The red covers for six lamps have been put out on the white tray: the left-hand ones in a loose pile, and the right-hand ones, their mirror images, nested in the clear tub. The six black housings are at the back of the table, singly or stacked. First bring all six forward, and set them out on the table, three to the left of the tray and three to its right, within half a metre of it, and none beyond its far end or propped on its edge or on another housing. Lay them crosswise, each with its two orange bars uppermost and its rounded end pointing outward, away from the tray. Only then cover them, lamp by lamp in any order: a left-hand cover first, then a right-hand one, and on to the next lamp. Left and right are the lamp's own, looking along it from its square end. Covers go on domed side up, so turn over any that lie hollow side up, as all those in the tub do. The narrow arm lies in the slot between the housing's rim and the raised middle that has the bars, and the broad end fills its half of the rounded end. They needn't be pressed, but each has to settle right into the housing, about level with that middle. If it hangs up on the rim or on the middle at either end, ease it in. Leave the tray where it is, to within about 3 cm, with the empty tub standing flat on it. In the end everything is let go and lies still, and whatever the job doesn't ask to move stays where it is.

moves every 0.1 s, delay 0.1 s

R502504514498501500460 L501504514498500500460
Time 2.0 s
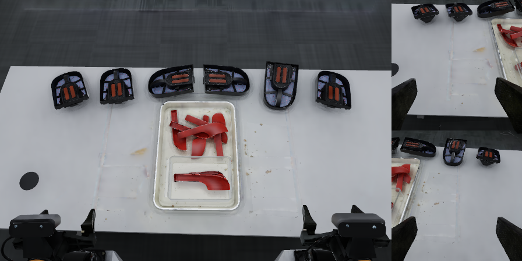C564 R569660280503557582600496499100 L422665277499561579600504498100

R504508528496501501460 L502507528497500500460
R505509532496501501460 L503507531497500500460
R505509536497501501460 L503507535497500500460
R506510539496501501473 L504508539497501499472
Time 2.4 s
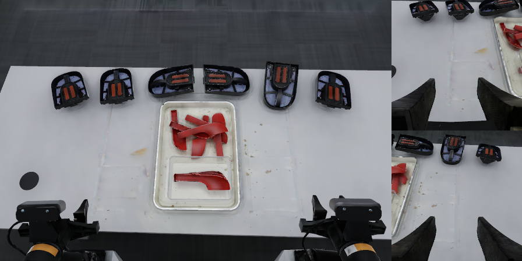C564 R570663287504560580600497498043 L422667284498564577600505499045

R506511543495501501490 L505509543496501499488
R504508532497501501500 L504506532
R505508532498501501500 L503506532498500499500
R506510535497502502500 L502508535497500499500
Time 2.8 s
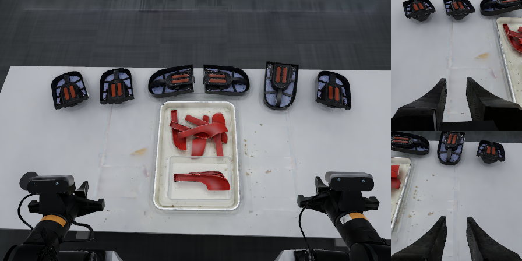C564 R572666298504564577600498497025 L423670296499568574600504498025

R506512541495502502500 L502510542496500500500
R505508531497502501500 L501505532
R506505533498502501500 L499503534499499500500
R508504538498502501500 L496503538499497500500
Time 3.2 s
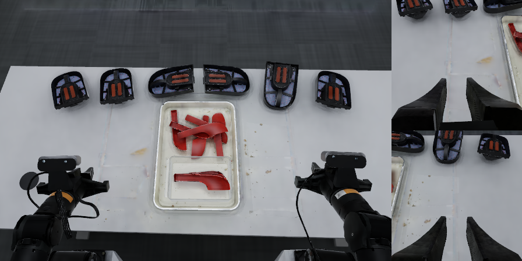C564 R573671308504569572600500495025 L423674306499572570600503498025

R510506544497502501500 L494505544498496499500
R508503534 L495501534
R509503534499503500500 L493502534499497499500
R511505537498503500500 L490504536498496499500
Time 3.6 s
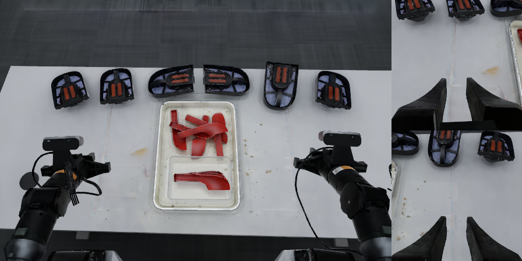C564 R575673319504573569600501494025 L421677316497574567600503502025

R512507543497504501500 L487506542498495500500
R510504533498503500500 L491503532499497500500
R511506533498503500500 L488504531499496499500
R514506536498504501500 L483504534498495499500
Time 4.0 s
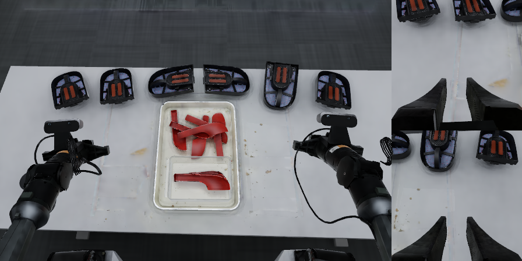C564 R578677330505576564600501491025 L418680327494578563600503506025

R516508542497505501500 L479505539498494500500
R513505532498504500500 L485503530499496500500
R513506532498504501500 L482504528499495500500
R516507535497504500500 L476505529498494499500
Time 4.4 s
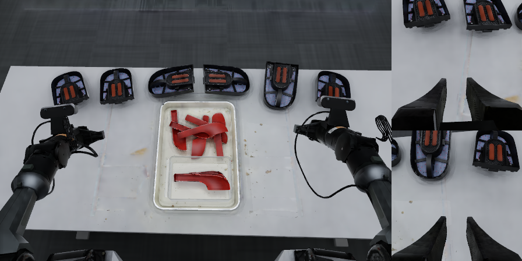C564 R581680341507579561599502487025 L412682336491580560599502512025

R518510540496504501500 L471506533498493499500
R513508529497503501500 L479504524498495499500
R513509528496503501500 L482506524497496499500
R513510532495503501500 L481508528496496499500
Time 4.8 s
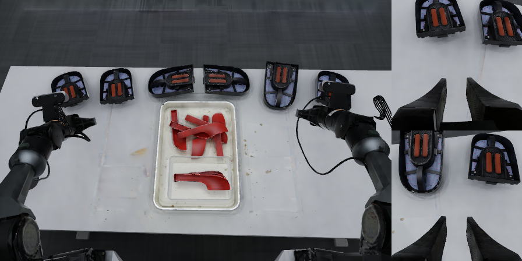C564 R585683352508581558599502483025 L404683345487581558598502519025

R515511538494504501500 L477510533496495499500
R512509527496503501500 L483508523497496499500
R513510527496503501500 L483508523496497498500
R515511531495503501500 L481509527495496498500
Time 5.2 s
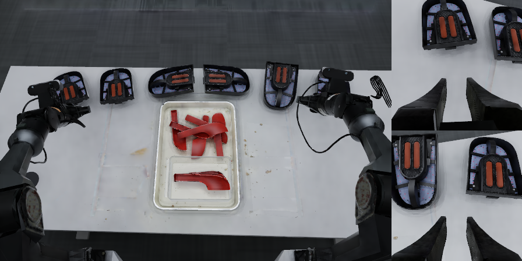C564 R589686363509584553598502480025 L397686354485583554597502523025

R517512538494503501500 L477510533495496498500
R513509527495503500500 L484508523496497498500
R513510526495503500500 L483508522496497498500
R515511530495503501500 L480509526496497498500
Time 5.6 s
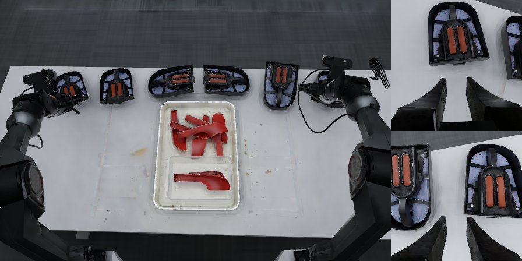C564 R592689374509587549597502478025 L391688363485585550596502527025

R517512536495503501500 L476510531495496498500
R514510525496503501500 L482509522496497498500
R514510524495503501500 L482509521496497498500
R516510529494503501500 L478509523496497498500
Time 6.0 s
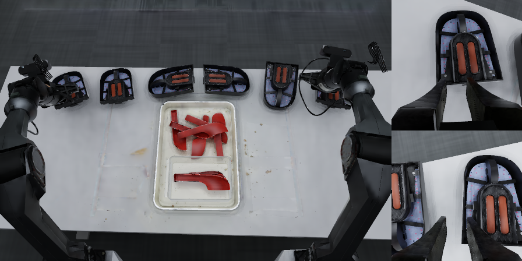C564 R596693384509589545597502475025 L384691372484587546595501530025

R518511533494503501500 L475509527496497497500
R515510523495503500500 L481508520496497498500
R510507510497502500500 L484507516496498498500
R506503502 L487506514497498498500
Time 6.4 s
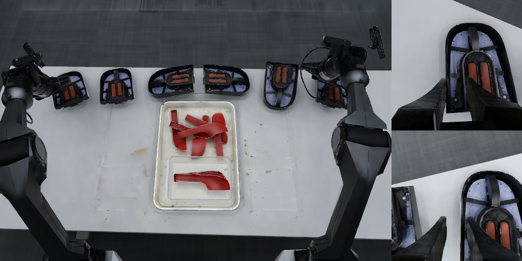C564 R600697394509591540596502473025 L376694380484589543594501533025

R505500500 L486506512497498498500
R505499500 L488506510498498498500
R504500500 L490505508498499498500
R504501499 L493504507
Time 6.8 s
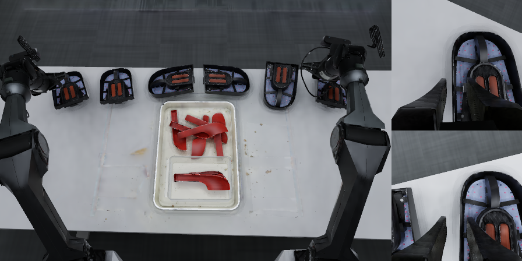C564 R600697395509592539596502473025 L371695384484590541594500535025

R502501499 L495503506498499499500
L495503506
L495503505
L494503505498499499500
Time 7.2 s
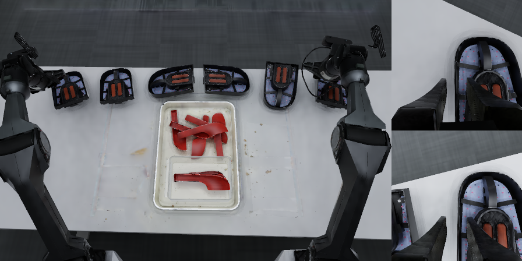C564 R601697394510591539596501472025 L369696386485591540593500536025

L496502503
L498502500
hold
hold
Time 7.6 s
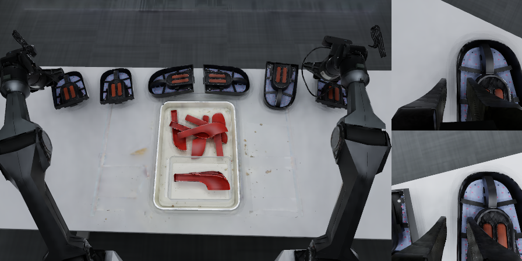C564 R601697394510591539596501472025 L368697387485591539593500536025

hold
R501507501497500502500 L501510499499499501500
R501512502495500504500 L503516500499499502500
R501514503495500505500 L504519500499500503500
R500513503497500504500 L502516504
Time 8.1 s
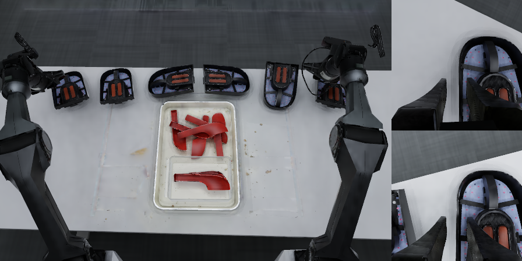C564 R602700395509593536596502471025 L368700386484592537593501538025

R499510504 L503512507
R499507505 L502510507
R499505505 L501508507
R499504505 L501506508
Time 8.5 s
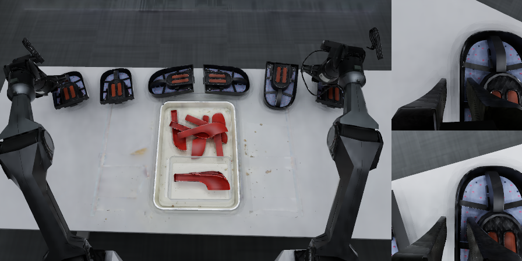C564 R602705395507594533596503471025 L368704386483592535593503537025

R499504506 L500505509
R499504507 L501504509
R499501506 L501502508
R499498505 L502500506
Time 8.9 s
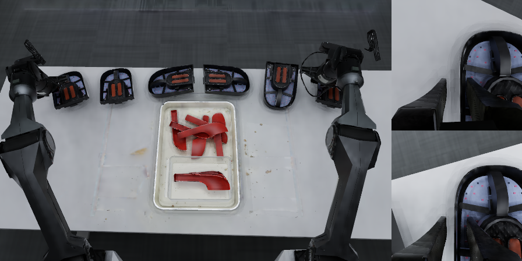C564 R602707396507594533596503471025 L367707387483592536593503537025

R498496504 L502499506
R498496504 L502498505
R498496503 L502498505
R498496503 L502498505
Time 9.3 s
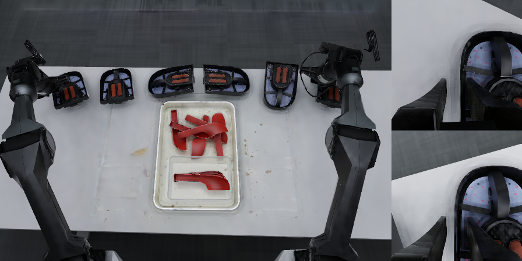C564 R602708396507594533596503471025 L367707387483592536593503537025

R499496503 L502498504
R499496503 L502499503
R500497502
hold
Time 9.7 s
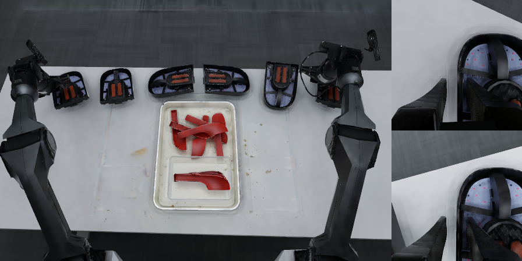C564 R602707397506594534596504471025 L368707388483591537593503537025

hold
hold
R500500500499500500475 L500500500500500500475
R500500500499500500475 L500500500500500500475
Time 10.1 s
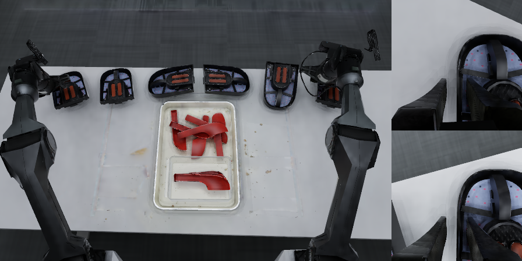C564 R602707397506594534596504472018 L368707389483591537593503537018

R500500499499500501490 L500500500500500500489
R500502498
R500502498
R500502498
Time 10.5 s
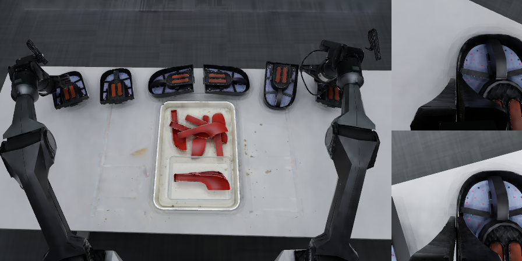C564 R602706397506594535596505472002 L368707389483591537593503537002

R500502498
R500502498
R500494498500501500499 L500492500
R500485499501501500499 L500484500
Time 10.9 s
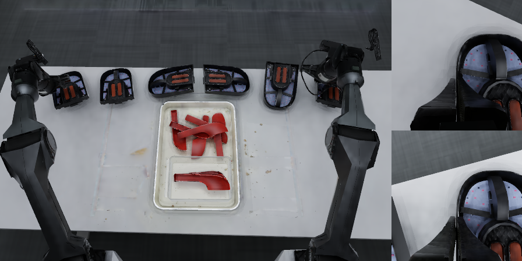C564 R602706397506594535596505472002 L368707389483591537593503537002

R500476499503501499498 L500474500
R500466500504501499499 L500466500501500500498
R501468502505501499498 L500471500
R501474504505500499498 L501480499
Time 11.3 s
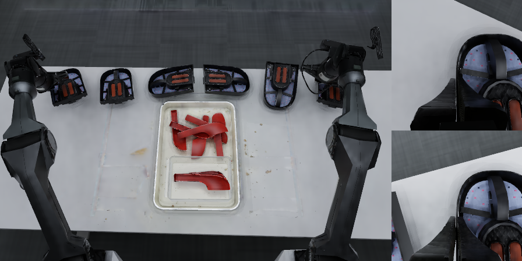C564 R602704396505594533596504472002 L368702389483591537593503537002

R502479505505500499498 L501486499
R502482505505501499498 L501487499
R502482505505501499499 L500486499
R502482505505501498499 L500486499
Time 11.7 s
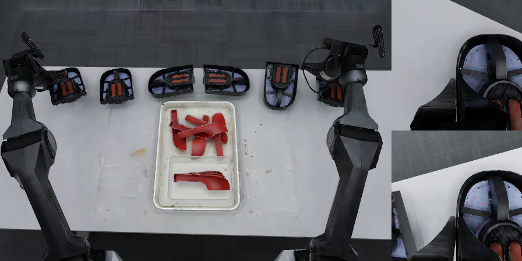C564 R602702396505594533596505472002 L368701389483591537593503537002

R501485505504500499498 L500488500
R501491504 L500491500
R501497502 L500495500
L499497500
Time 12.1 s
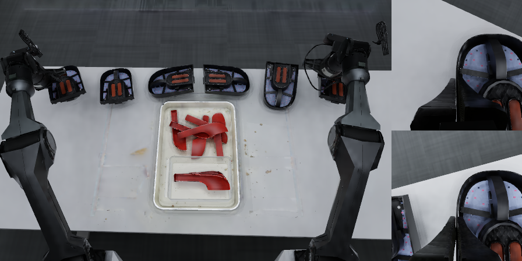C564 R602698397506593536596505472002 L368698389482591537593503537002

hold
hold
hold
R502500491499507501499 L501502486500494499498
R504501481498513502499 L503502473499488498498
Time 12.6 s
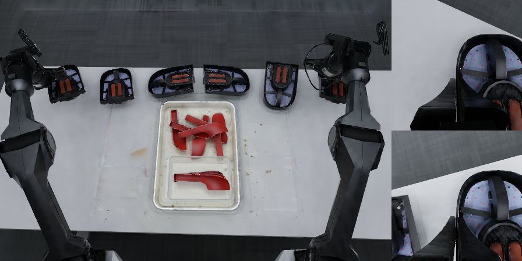C564 R602698397506593537596505471002 L369698388482591537593503537002

R505502471496518503499 L503502463500483497498
R507503467495520502499 L502501461501481498498
R507504473496516502499 L501500470501484499498
R507504472496516501499 L501501470501484499498
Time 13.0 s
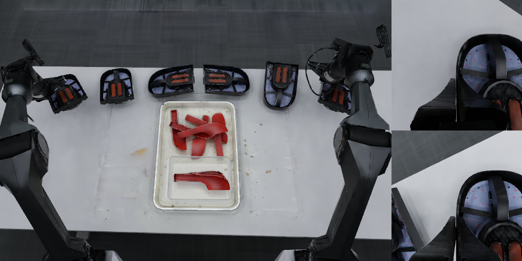C564 R603697389509594533588507453002 L371698376480593531586501552002

R507504470496517501498 L502501466501483499498
R506505472496515501498 L502502469501484499498
R506505471496516501499 L502502468501484499498
R507505468496517501499 L503503465501483499498
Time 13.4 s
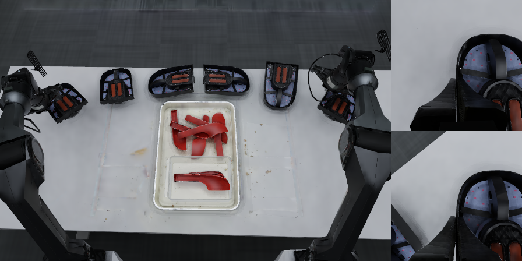C564 R605697380513595528578508438002 L372698364476593527575500566002

R506505471496516501499 L503503469501485499498
R506505469496517500499 L503503467501484500498
R506506467496518500499 L503503464501483500498
R505506470496516500499 L502503468501485500498
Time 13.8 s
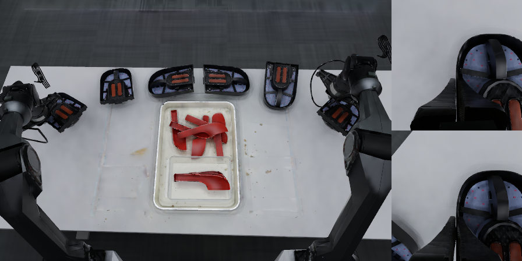C564 R607697372517596523565507424002 L374698352473594522562500579002

R505506468496516500499 L503503466501484501498
R506506466495517499499 L503504464502483501498
R506506468495516499499 L503504467502485501498
R506507467496517499499 L504504466502485501498
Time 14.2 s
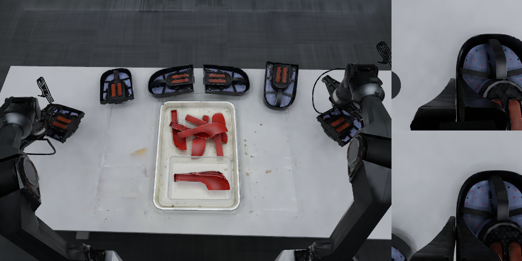C564 R609696363521596518549506413002 L375697340469594517546500589002

R506507463495518499499 L504504463501484501498
R505507466495516499499 L503504467501485501498
R505507465496517498499 L503505465501485502498
R505507462495518498499 L504505461501484502498
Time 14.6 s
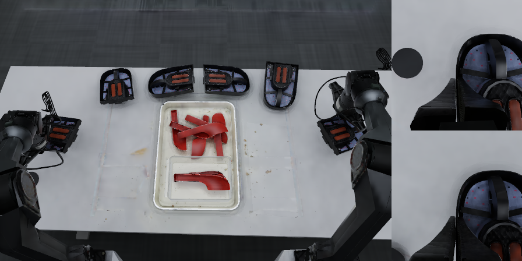C564 R611696354525596513531505405002 L377697328465593512529499596002

R504507465495516498499 L504505465501485502498
R505507464496516498499 L503518473501488502498
R504507463495516497499 L502529481501492501498
R504507464495515497499 L502534485501494501498
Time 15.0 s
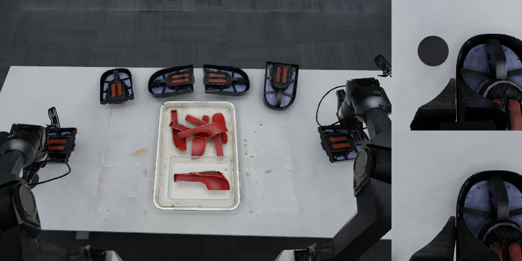C564 R612696345529595508513504401002 L378699318462592507513498599002

R503507473495511498499 L502527491500497500498
R502514479496507499498 L502518495
R502519482495505499499 L502512497
R502522483495504499499 L501509497
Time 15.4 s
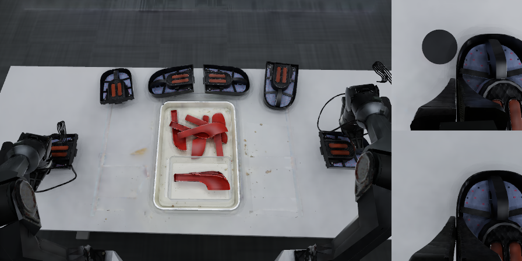C564 R613697339531595504501504400002 L378705315461592508509496600002

R502520485495503499498 L502510497
R501520485495503499498 L502509497
R501521485494502499499 L502509497
R501521485494502500499 L502508497
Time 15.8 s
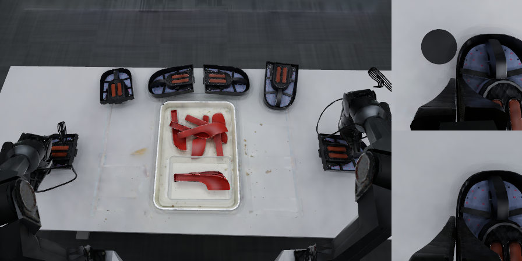C564 R614700338533594504497506400002 L378706315461592507509496600002

R500520485494502500499 L501505498
R500520485494502500499 L501502499
R500518485493501500499
R500515486493501500498
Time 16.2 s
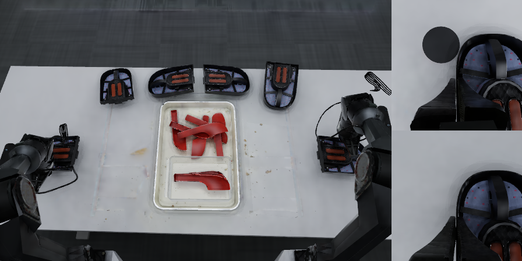C564 R614703337533594504495506400002 L379707314461592506509497600002

R500513487493500500498
R500512488494500500498
R500512487494500500499
R500512487494500500499
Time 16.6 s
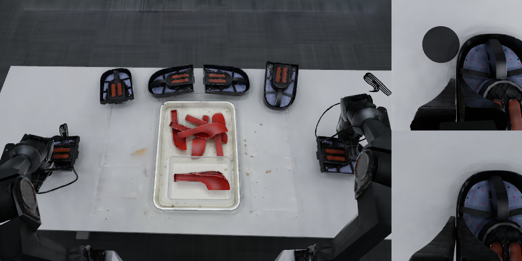C564 R614704337533594504494506400002 L379707314461592506510497600002

R500510489494500500499
R500506493496500500498
R500502495
R499501496
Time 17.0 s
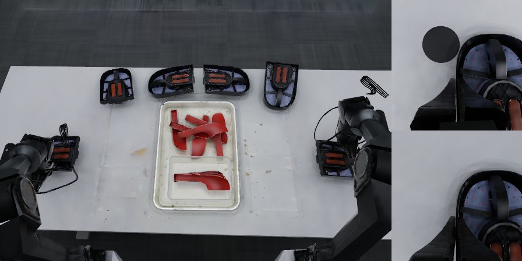C564 R614706335533594500495502400002 L379707314461592506510497600002

R499500497
hold
hold
hold
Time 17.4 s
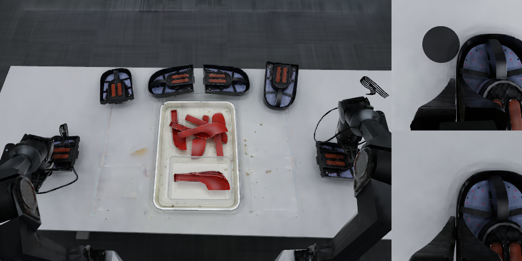C564 R614706334533594499495501400002 L379707314461592506510497600002

hold
hold
R500500501500500500524 L500500500500500500523
R500500501500500500524 L500500500500500500523
R500500501501500500514 L500500500500500500515
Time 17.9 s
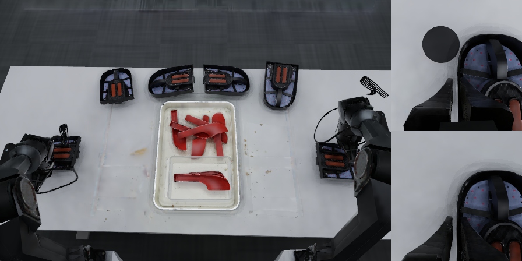C564 R614706333533594498494500400017 L379707314461592506509497600016

R500500502
R500500502
R500500502
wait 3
R492484502499498500500 L507483502
R485469504499496501500 L515466504502500500500
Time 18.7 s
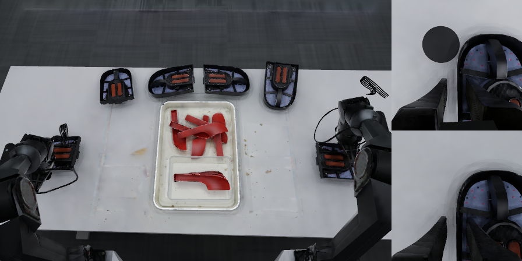C564 R614706333533594498494500400024 L379707315461592507510497599024

R484471508498492501500 L521466516505500497500
R484480512498488502500 L523475524506500494500
R485490513497486503500 L524484531507501492500
R489494510498489502500 L518490523505501494500
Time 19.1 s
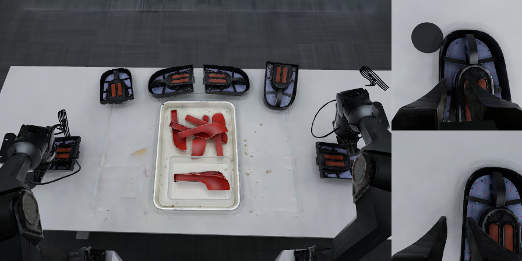C564 R609699336533594500504499400024 L385697322464592514510489599024

R490496510498489502500 L520494523504501493500
R489498511497488502500 L523497526504501492500
R488498513497486502500 L527497531504501491500
R490500510497489502500 L522500523502501492500
